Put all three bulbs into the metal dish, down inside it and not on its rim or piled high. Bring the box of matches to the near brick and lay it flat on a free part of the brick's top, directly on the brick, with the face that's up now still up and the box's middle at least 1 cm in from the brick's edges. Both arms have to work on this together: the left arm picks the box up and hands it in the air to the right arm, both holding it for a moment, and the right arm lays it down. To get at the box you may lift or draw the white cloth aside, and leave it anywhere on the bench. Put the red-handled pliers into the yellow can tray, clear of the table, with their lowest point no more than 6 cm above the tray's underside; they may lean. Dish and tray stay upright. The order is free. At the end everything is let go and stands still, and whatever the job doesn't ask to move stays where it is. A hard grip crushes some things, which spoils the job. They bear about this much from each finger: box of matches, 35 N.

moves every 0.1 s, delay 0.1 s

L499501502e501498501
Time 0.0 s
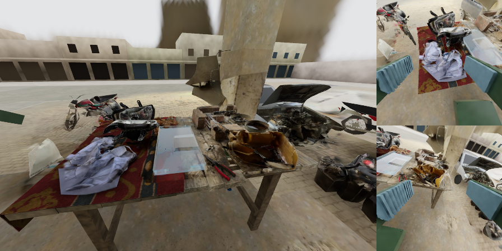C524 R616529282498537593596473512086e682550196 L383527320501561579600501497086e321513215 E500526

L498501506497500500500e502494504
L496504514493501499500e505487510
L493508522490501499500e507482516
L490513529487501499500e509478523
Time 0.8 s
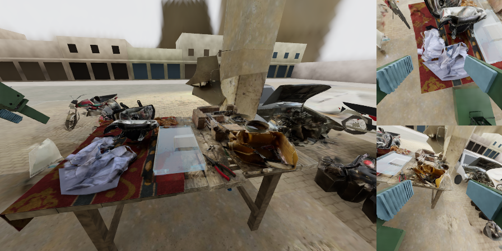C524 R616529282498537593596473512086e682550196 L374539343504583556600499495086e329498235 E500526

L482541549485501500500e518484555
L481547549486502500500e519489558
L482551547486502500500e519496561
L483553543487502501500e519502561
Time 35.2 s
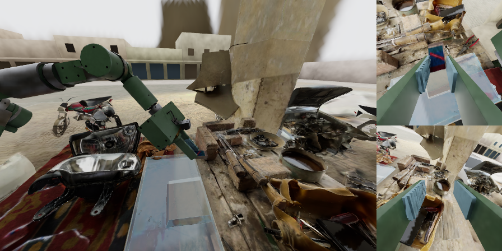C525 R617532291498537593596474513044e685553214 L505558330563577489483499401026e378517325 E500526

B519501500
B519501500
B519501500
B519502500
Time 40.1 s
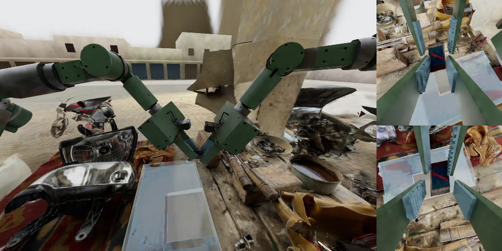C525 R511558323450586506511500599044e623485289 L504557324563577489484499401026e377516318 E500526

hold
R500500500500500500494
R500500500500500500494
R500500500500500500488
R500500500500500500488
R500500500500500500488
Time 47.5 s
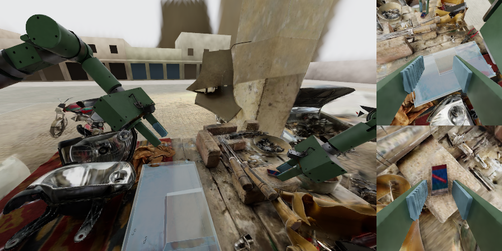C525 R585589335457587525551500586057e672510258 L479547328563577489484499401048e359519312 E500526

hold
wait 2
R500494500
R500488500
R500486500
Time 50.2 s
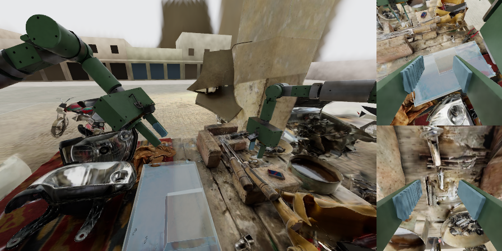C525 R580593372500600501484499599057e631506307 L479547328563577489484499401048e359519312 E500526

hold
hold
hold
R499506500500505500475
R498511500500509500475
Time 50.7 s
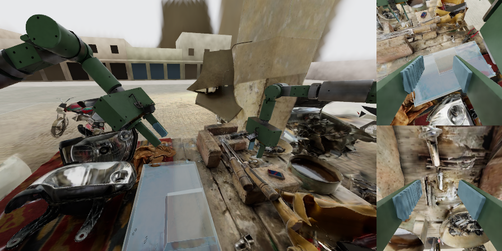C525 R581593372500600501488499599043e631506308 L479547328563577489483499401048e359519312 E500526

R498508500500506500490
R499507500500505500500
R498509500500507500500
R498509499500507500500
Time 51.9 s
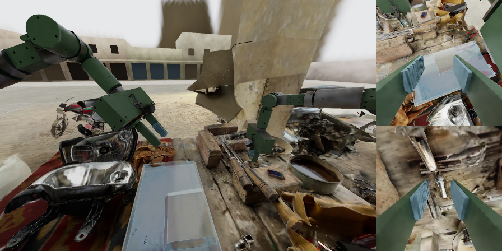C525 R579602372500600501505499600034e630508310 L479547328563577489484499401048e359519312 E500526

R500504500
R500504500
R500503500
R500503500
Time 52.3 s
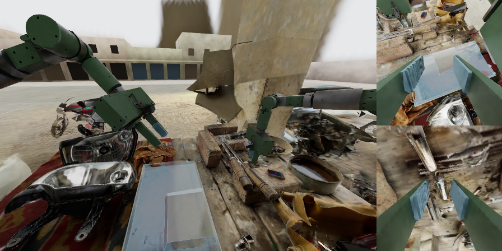C525 R579604372500600501505499600034e630509310 L479547328563577489484499401048e359519312 E500526

R500504500
R500504500
R500504500
R500504500
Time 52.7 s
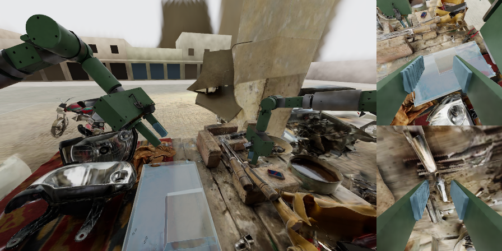C525 R579605372500600501505499600034e630509310 L479547328563577489484499401048e359519312 E500526

R500504500
R500504500
R501503500
hold
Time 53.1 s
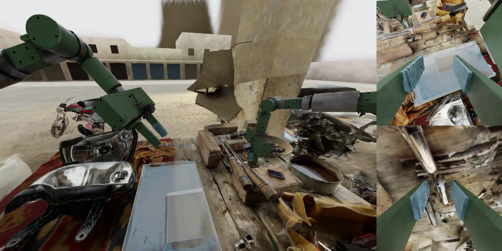C525 R579607372500600501505499600034e630510311 L479547328563577489484499401048e359519312 E500526

hold
hold
hold
R500500500500501500466
R500500500500500500466
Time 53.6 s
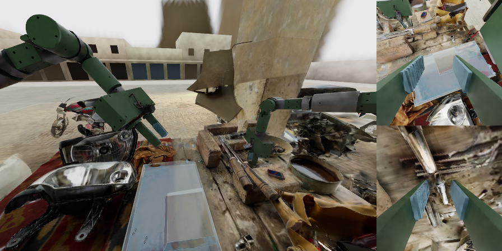C525 R579607372500600501505499600018e630510311 L479547328563577489484499401048e359519312 E500526

R500500500500500500482
R500500500500500500486
R500500500500500500486
R500500500500500500486
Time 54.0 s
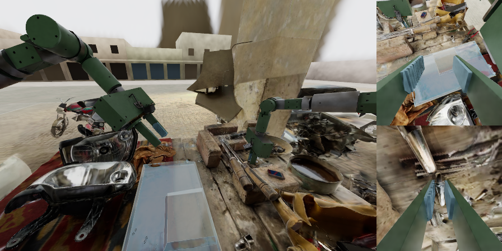C525 R579607372500600501505499600015e630510311 L479547328563577489484499401048e359519312 E500526

R499497502
R500495504
R500491503
R500488501
R500486500
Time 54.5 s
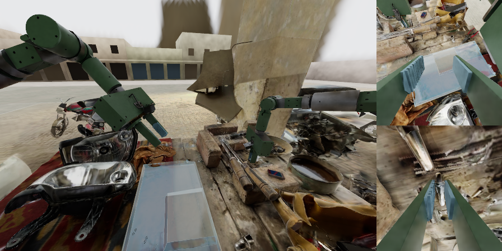C525 R580604373500600501505499600015e630509310 L479547328563577489484499401048e359519312 E500526

R500486500
R500486500
R500487500
R499487500
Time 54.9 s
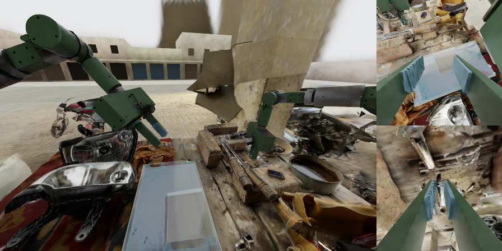C525 R580598373500600501506499600015e630507309 L479547328563577489484499401048e359519312 E500526

R500487500
R500492500
R500497501
hold
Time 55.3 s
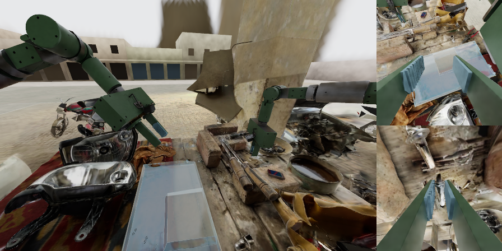C525 R580595373500600501506499600015e629506308 L479547328563577489484499401048e359519312 E500526

hold
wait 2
R511500508501500500490e504502499
R542499527504500500490e518508496
R578499543508500500490e532515492
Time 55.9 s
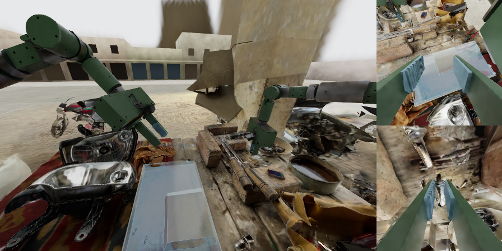C525 R586594378500600504504496600015e633508307 L479547328563577489484499401048e359519312 E500526

R603501544509501498490e540518488
R603502533507502497490e536518488
R572503518504502498490e524513491
R529502506e510505496
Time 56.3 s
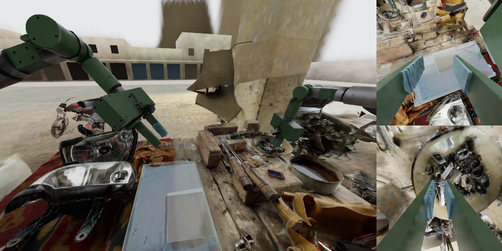C525 R626595392504599514506486599015e644513304 L480547328563577488483499401048e359519312 E500526

R504501500
hold
hold
hold
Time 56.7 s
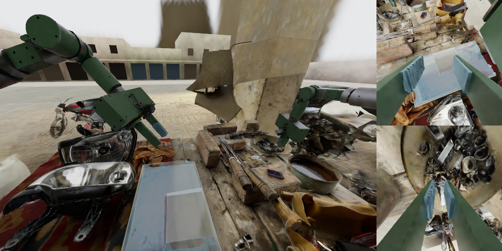C525 R627595392504599514505486599015e646515304 L479547328563577489484499401048e359519312 E500526

hold
R499507502e499502502
R495519504e499507506
R494522503e499508506
R497512501e500504503
R499503500
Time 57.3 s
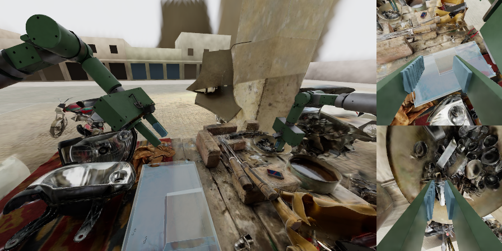C525 R625601393503599514505486599015e646516305 L479547328563577489484499401048e359519312 E500526

hold
hold
hold
R500500500500500500514
R501500500500500500513
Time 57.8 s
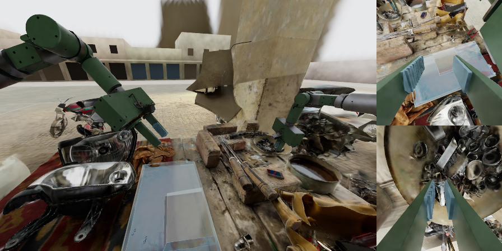C525 R625601393503599514505486599020e646517305 L479547328563577489483499401048e359519312 E500526

R500500500500500500506
hold
hold
hold
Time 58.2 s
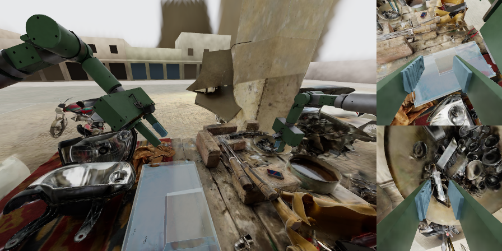C525 R625601393503599514505486599027e646516305 L479547328563577489483499401048e359519312 E500526

R500494500
R500488500
R500486500
R500485500
R500485500
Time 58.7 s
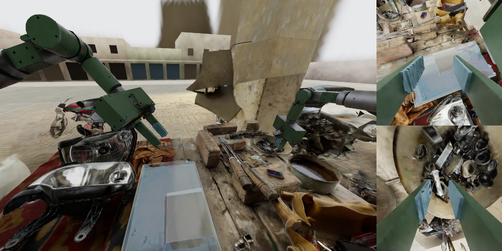C525 R625596393504599514505486599027e645515304 L479547328563577489483499401048e359519312 E500526

R500485500
R500487500
R499493500
R499498500
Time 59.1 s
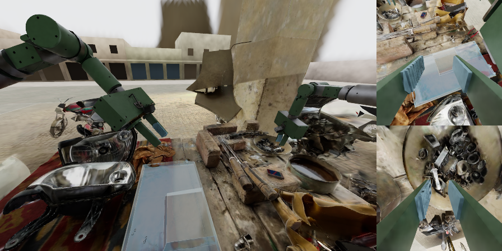C525 R625591394504599514505486599027e644513304 L479547328563577489483499401048e359519312 E500526

hold
hold
R462506489497493507500e499503503
R381512457489477522500e496510510
R333505423483465533500e494516515
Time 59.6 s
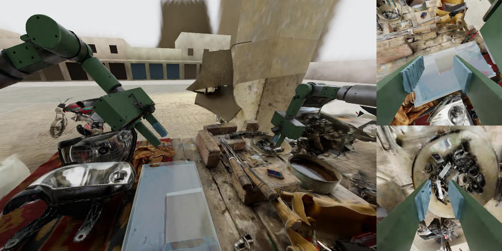C525 R602594386487599507492492599027e644514305 L479547328563577488483499401048e359519312 E500526

R400498447490479520500e496510510
R448493465494488511500e498506505
R472495480496493507500e499504503
R489498492499497503500
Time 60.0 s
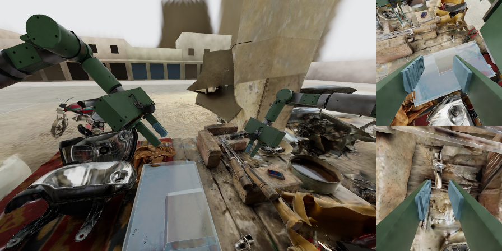C525 R568592367465593488467500594027e642518308 L479547328563577488483499401048e359519312 E500526

R501501500
hold
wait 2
R499505500500500500506
R498510500500500500506
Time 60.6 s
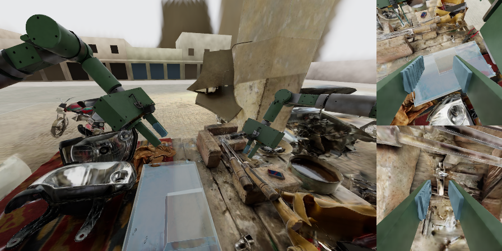C525 R569592368464593488467499594031e642518309 L479547328563577489483499401048e359519312 E500526

R499507499
R499506499
R499508500
R499508500
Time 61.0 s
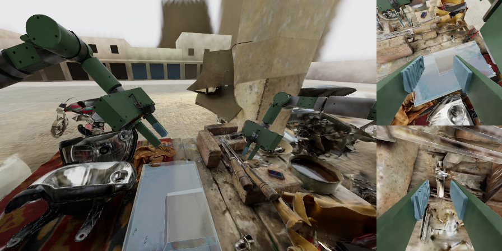C525 R568596367464593488467499594033e642519309 L479547328563577489483499401048e359519312 E500526

R499508500
R499508500
R499507499
R500506499
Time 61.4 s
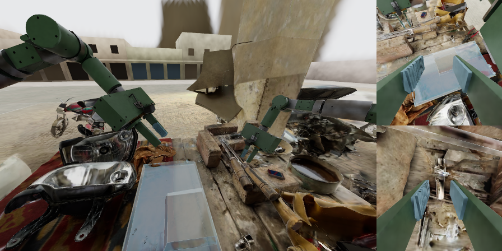C525 R568599367464593488467499594033e642521310 L479547328563577489483499401048e359519312 E500526

R500505500
R500505500
R500504500
R500504500
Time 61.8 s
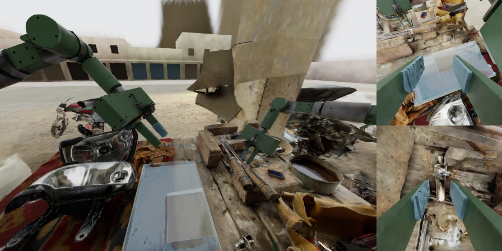C525 R567601367465593488467499594033e643521310 L479547328563577489483499401048e359519312 E500526

R500504500
R500504500
R500503500
R500503500
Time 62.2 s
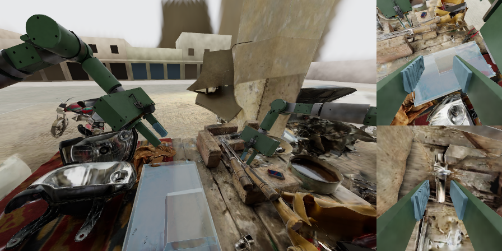C525 R567602367465593488467499594033e643522311 L479547328563577489483499401048e359519312 E500526

R500503500
R500504500
R500504500
R500504500
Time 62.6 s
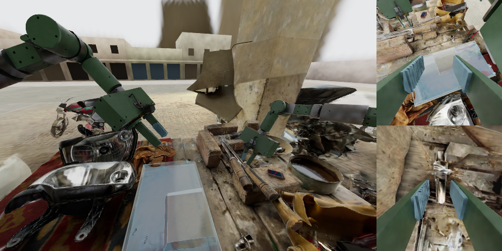C525 R567604367464593488467499594033e643523311 L479547328563577489483499401048e359519312 E500526

R500503500
R500503500
R500502500
hold
